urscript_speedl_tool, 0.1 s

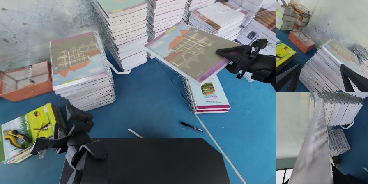R 279 300 319, -75 23 62, 25 97 -6, 19. L -231 374 122, -69 10 72, 57 -55 61, 74. Base. Camera 784, 0 87 49, 100 0 0

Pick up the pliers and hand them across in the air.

speedl(in_tool([0.000, 0.000, 0.000, 0.00, 0.00, 0.00]), a=5) # right
rq_move(255) # right
speedl(in_tool([0.006, -0.034, 0.004, 0.09, 0.09, 0.15]), a=5) # left
rq_move(63) # left
set_base([0.000, 0.000, 0.00])
